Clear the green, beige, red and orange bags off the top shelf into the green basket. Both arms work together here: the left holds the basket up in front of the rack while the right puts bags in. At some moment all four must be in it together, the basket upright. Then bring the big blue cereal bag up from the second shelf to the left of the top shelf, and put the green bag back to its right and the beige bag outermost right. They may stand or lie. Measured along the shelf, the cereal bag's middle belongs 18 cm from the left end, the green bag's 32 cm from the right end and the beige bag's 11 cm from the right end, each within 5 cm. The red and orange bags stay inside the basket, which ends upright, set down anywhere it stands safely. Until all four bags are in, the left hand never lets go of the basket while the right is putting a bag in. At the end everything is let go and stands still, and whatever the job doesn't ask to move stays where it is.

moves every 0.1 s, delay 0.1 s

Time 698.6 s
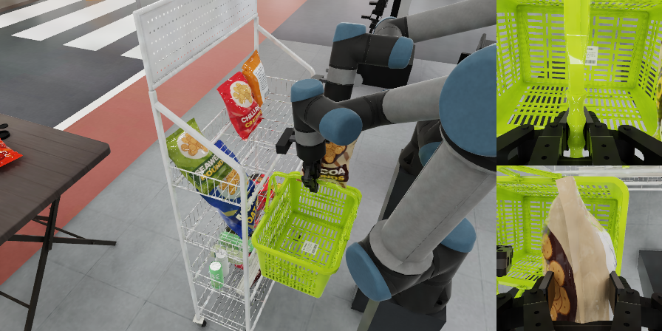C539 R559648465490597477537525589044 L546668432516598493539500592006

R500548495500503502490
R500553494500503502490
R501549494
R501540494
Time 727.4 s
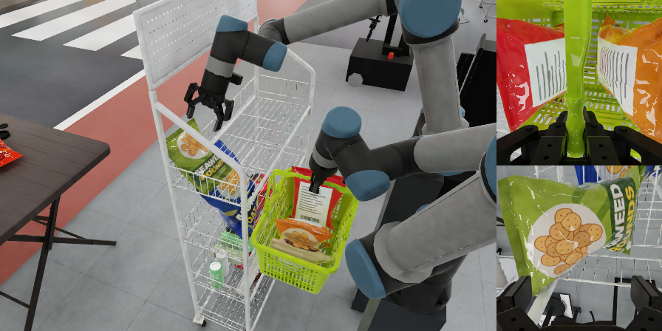C539 R463642473466592479586521454085 L546668434496594535464531412005

R465510509
R482506506
R491503503
R499501501
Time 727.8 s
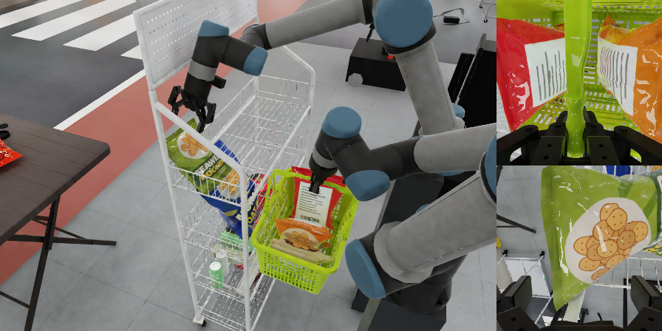C539 R453645475466592480586522453085 L546668434496594535464531412005

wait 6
R499513503
R498525505
R497532506
R498531505
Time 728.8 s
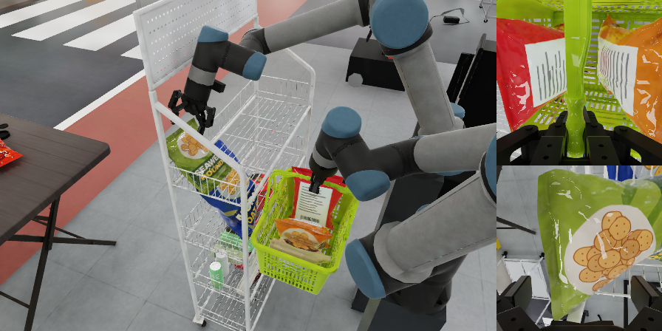C539 R452652476466592480585522453085 L546668434496594535464531412005

R499520503
R501510501
R509496496501500496500
R517489492503501493500
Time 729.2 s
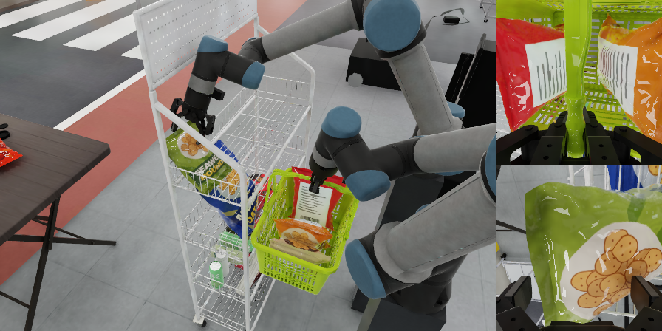C539 R452656477466592480586521453085 L546668434496594535464531412005

R523483488504501491500
R523481487505502492500
R524481486505501491500
R526481485506501490500
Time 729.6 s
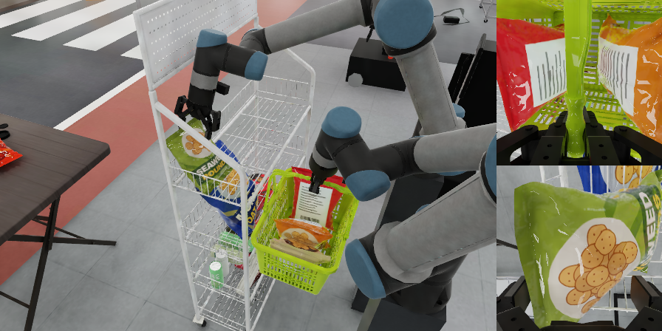C539 R459652474476596485587514452085 L546668434496594535464531412005

R528481484506501488487
R529482483506501487487
R525489485504500486479
R522495487503500485490
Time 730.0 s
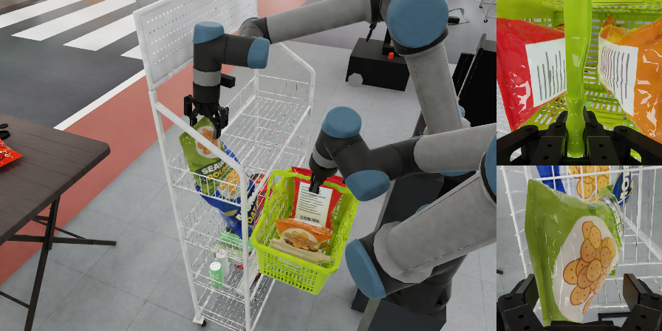C539 R469647468492599493587503452071 L546668434496594535464531412005

R509504493502500488491
R499510499502500490500
R495509501501499495500
R498504500
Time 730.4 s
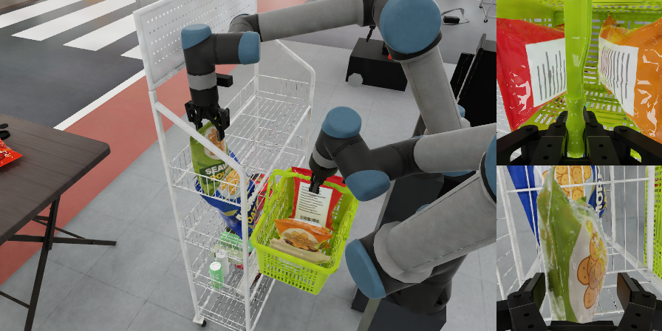C539 R472648467507600495587492451062 L546668434496594535464531412005

R500500498500499501460
R500500498500500501460
R500500498500500500460
R501499498500500500460
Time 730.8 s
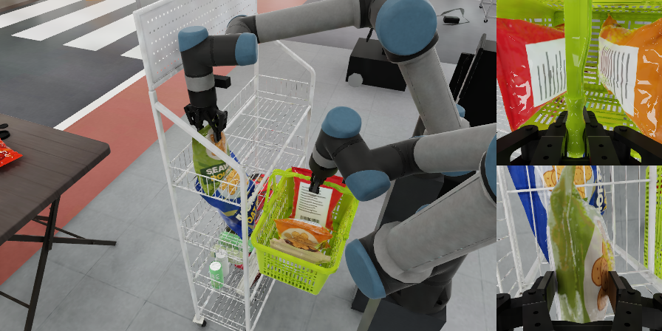C539 R472649467507600496587491452042 L546668434496594535464531412005

R501499498500500500461
R501500498500500500461
R501500498500500500461
hold
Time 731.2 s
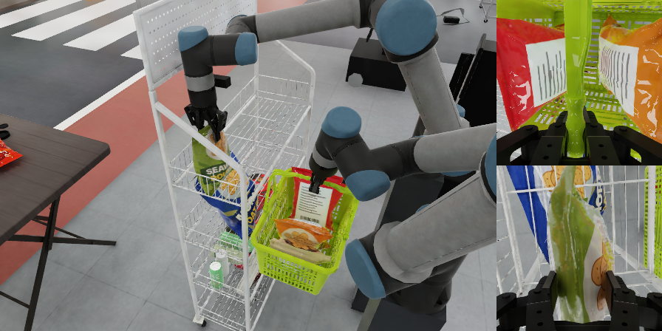C539 R472649467508600496587491452039 L546668434496594535464531412005

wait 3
R505496508
R509492519
R516482527
R520475529500500500463
R534473523500499500463
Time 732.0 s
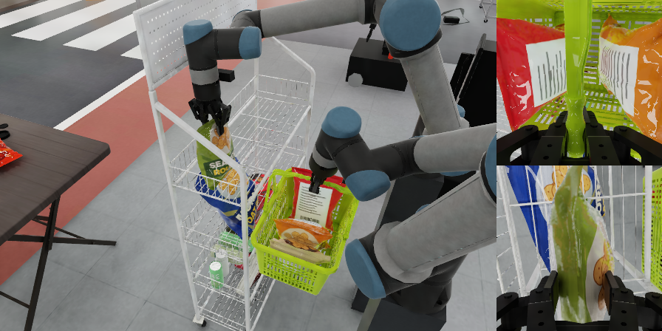C539 R475645473508600496587491452037 L546668434496594535464531412005

R543476516500499500463
R558484516500490503490
R563489522499482506490
R569495528498472508490
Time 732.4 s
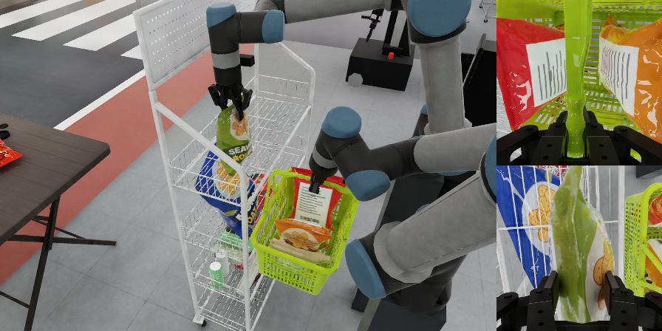C539 R492638479506600496590492458037 L546668434496594535464531412005

R567496529498470509490
R568499524498467510490
R568499518498465511490
R564500504497463511490
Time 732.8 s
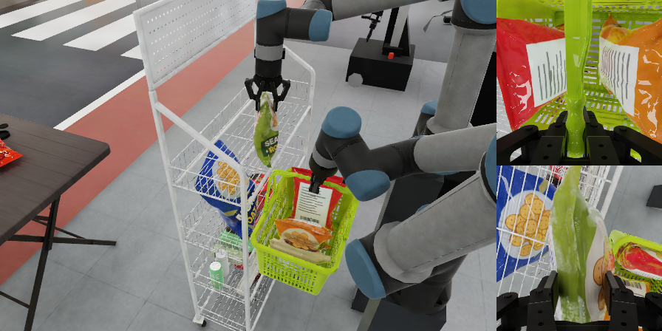C539 R517637488497600494600503496037 L546668434496594535464531412005

R559501494497463512490
R552502478497463512490
R547503469498462512490
R542503460498462511490
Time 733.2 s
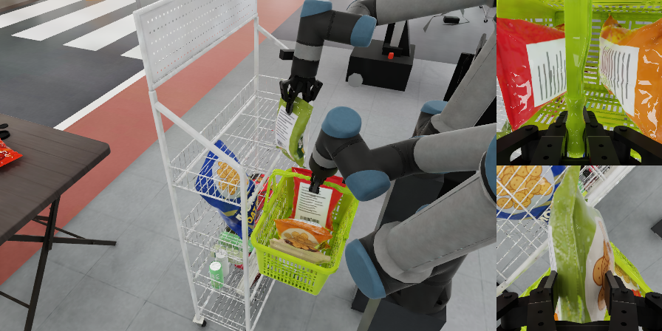C539 R538638484487598486589517542037 L546668434496594535464531412005

R541504458498462511490
R538503459498465510490
R536504461498467510490
R527503469498475508490
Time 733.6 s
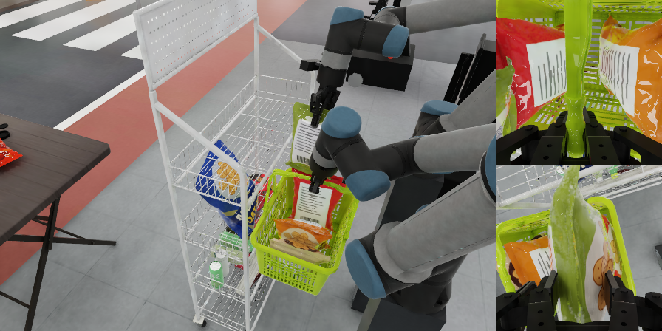C539 R553639470483596477558529576037 L546668434496594535464531412005

R521503476498480506490
R510501488499490503490
R505500495500496501490
hold
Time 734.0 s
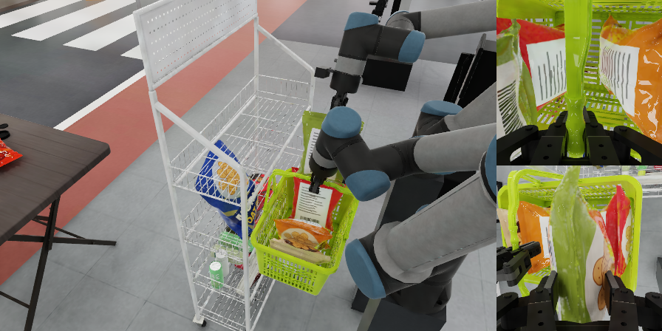C539 R559640462482594471538534586037 L546668434496594535464531412005

hold
hold
hold
R499517496496499502490
R497533493493499503490
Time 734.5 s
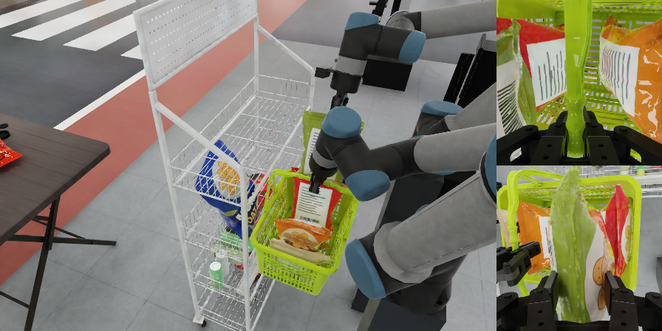C539 R560641462482594471538534586037 L546668434496594535464531412005

R495551490490499505490
R493557489491499505490
R492562487493499503490
R490562487496499501490
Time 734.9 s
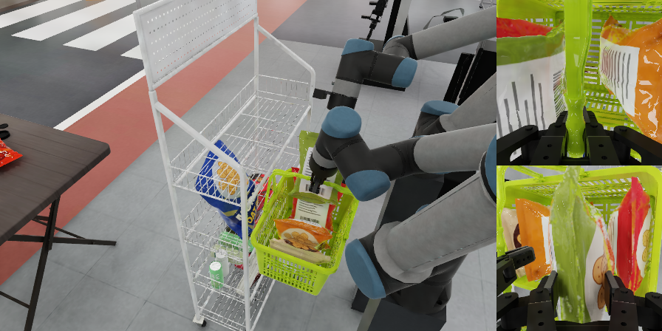C539 R557661457477589460534546582037 L546668434496594535464531412005

R490559486500500499490
R490557485502500499490
R493545486504501498490
R495537490505501497490
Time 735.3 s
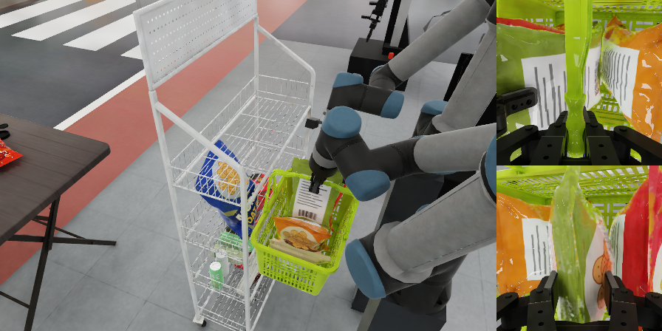C539 R554679453477589461534545583037 L546668434496594535464531412005

R498519495504501498490
R499509499
R500500501500500500516
R501501501500500500516
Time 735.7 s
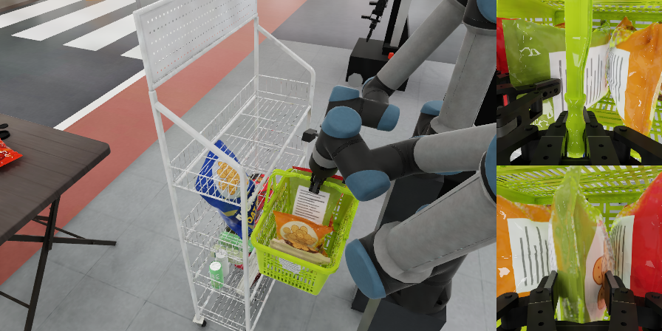C539 R553685451479591464535541584037 L546668434496594535464531412005

R500500501500500500516
R500500502501500500510
R502489506499500500500
R504477510497500501500
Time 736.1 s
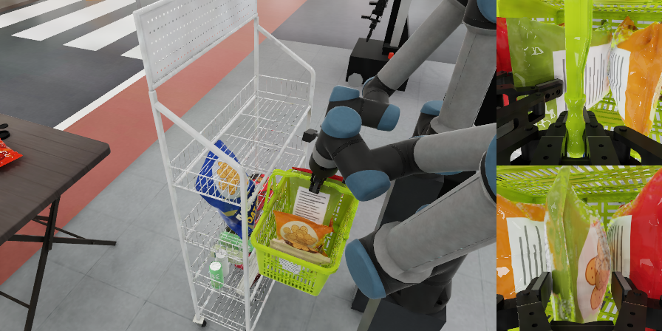C539 R553685451479591464535541584053 L546668434496594535464531412005

R506465513496500502500
R506463513497500502500
R505468511
R503474509
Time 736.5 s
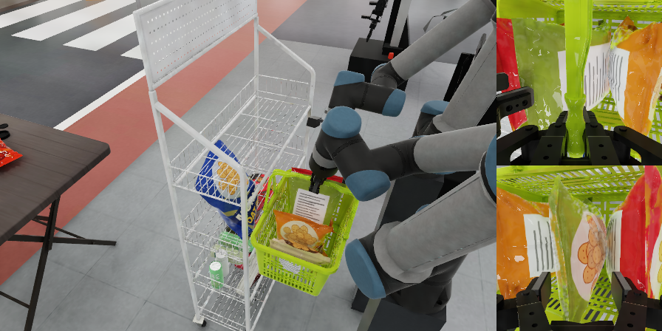C539 R556674455478589461534545582053 L546668434496594535464531412005

R500486506
R499493504
R498498502
R498498501
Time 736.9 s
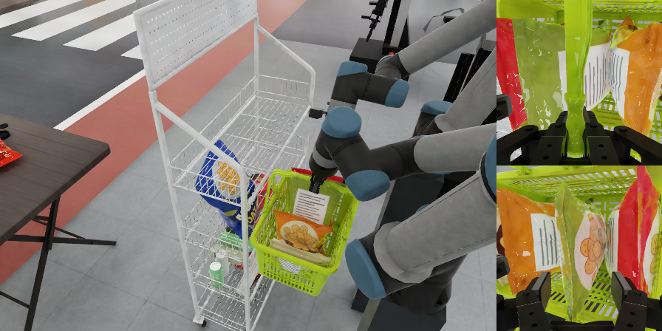C539 R557669456478589460534545582053 L546668434496594535464531412005

R498499501
R498499501
R498499501
R498499501
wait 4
R495511495499499498500
R490523489498497496500
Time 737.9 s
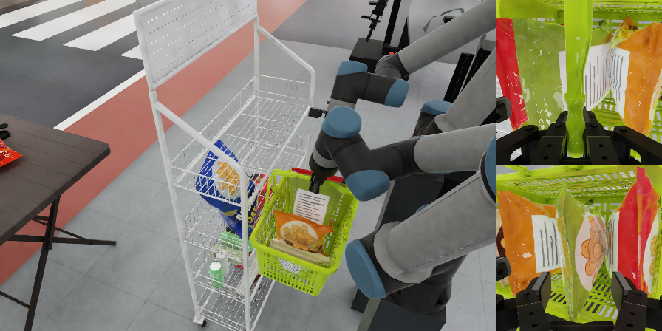C539 R556669456477589460534545582053 L546668434496594535464531412005

R489531485499497495500
R491530485501498496500
R494526487503500497500
R496525488504500498500
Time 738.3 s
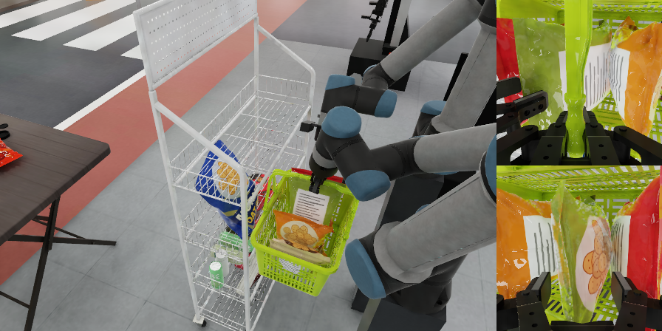C539 R552680451483590460535543583053 L546668434496594535464531412005

R498515493503500499500
R500507496
R501500499500499499460
R501500499500499500460
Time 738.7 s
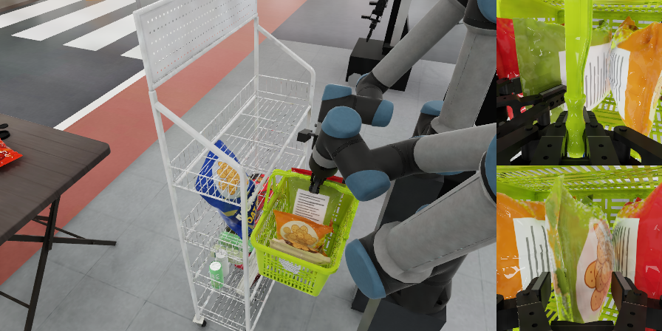C539 R551684449484591462535541584052 L546668434496594535464531412005

R501500499500500500460
R502500499500500500464
R502501499500500499466
R502501499500499499466
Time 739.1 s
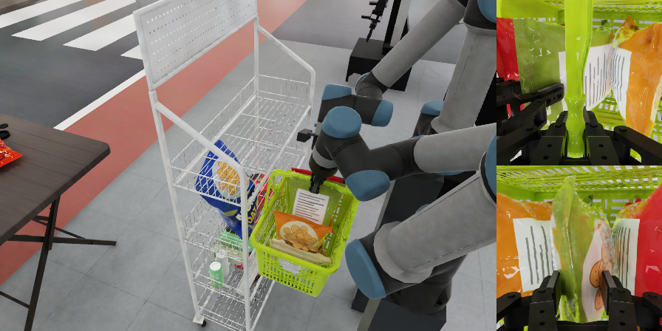C539 R551684449484591462535541584033 L546668434496594535464531412005

R502501499500500500467
R502500499
hold
hold
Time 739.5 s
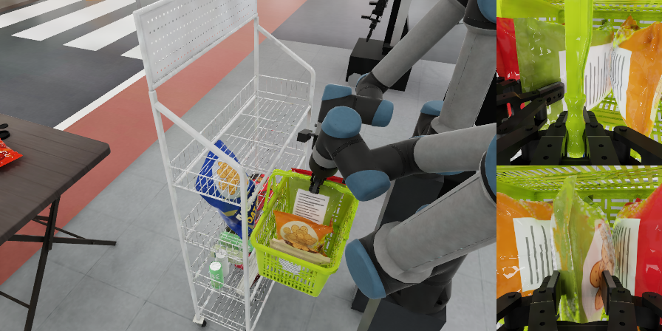C539 R551684449484591462535541584033 L546668434496594535464531412005

hold
R504488505
R506475510
R507458518
R506450521
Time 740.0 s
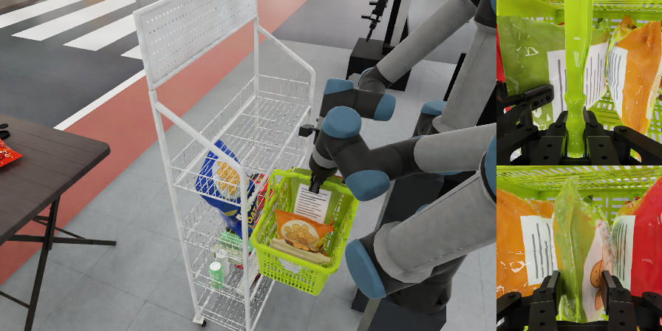C539 R553677452485591462535541584033 L546668434496594535464531412005

R506442525
R506439526
R506437528
R505437528
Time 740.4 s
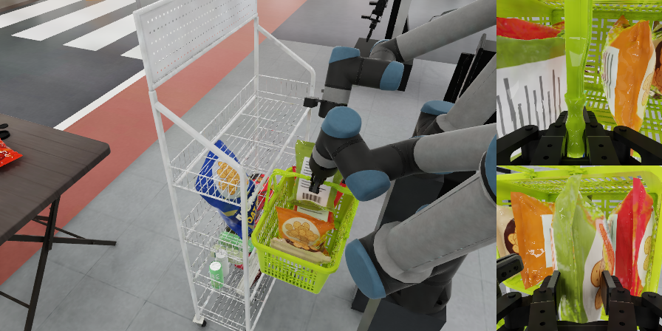C539 R556658460485591462535541584033 L546668434496594535464531412005

R505443525
R505448523
R504461518
R503469514
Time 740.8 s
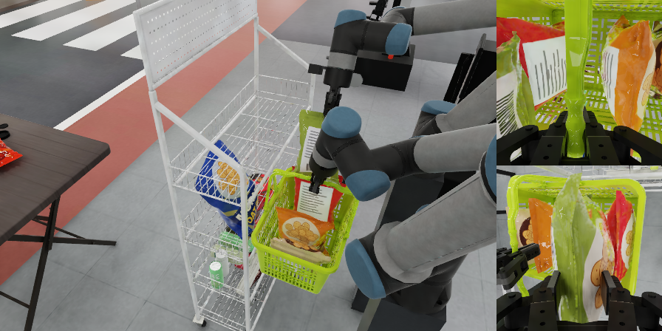C539 R558638469484591462535541584033 L546668434496594535464531412005

R501485507
R500493503
hold
hold
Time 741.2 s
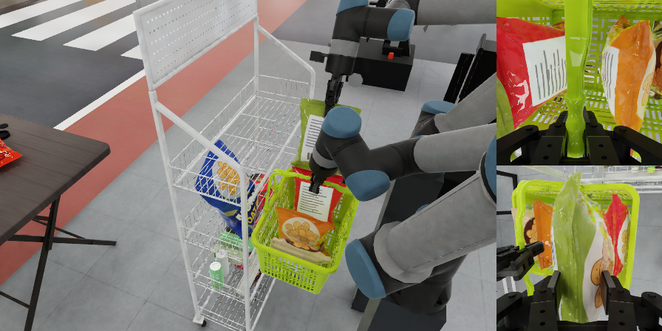C539 R558632471484591462535541584033 L546668434496594535464531412005

hold
R495499510501508498490
R490499520502516495490
R482499533503528493490
R479499538504533491490
R476499542504537491490
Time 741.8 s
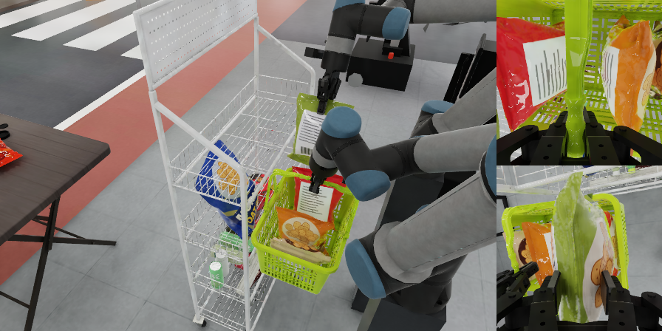C539 R554632479482593468556536575032 L546668434496594535464531412005

R477499542504537490490
R477499543504537491490 L507500503497509503496
R477499543504537491490 L514500506493517505496
R477499543504537491490 L523500511489528509496
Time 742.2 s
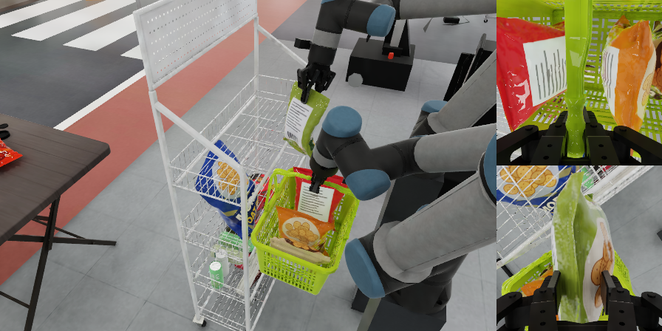C539 R545632496482597483590523537032 L548668435496595532454527415005

R477499543504537490490 L527500513488532510496
R477499543504537490490 L529500514488536511496
R476499543504537491490 L528499513489536511496
R469502543504535492490 L523499512492538509496
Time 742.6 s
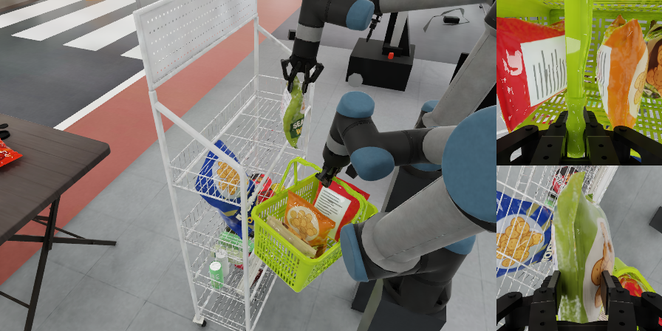C539 R537632510488599494599512498032 L556669439495598520425510435005

R461504544503532492490 L519499511495539506496
R450509542502523494490 L514500509498540503496
R444511538501515496490 L512499508499540501496
R440515532501506498490 L510499507500540500496
